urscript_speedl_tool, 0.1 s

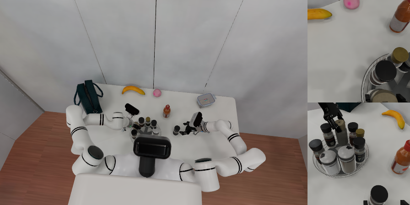R 225 1168 475, -53 80 27, 46 0 89, 63. L -95 1196 506, 22 93 30, 81 -1 -58, 52. Camera 1312, 2 87 50, 100 -2 0

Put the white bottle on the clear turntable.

speedl(in_tool([0.003, 0.001, 0.139, 0.00, 0.00, 0.00]), a=5) # right
rq_move(2) # right
speedl(in_tool([0.027, 0.001, -0.052, 0.00, 0.00, 0.00]), a=5) # left
rq_move(33) # left
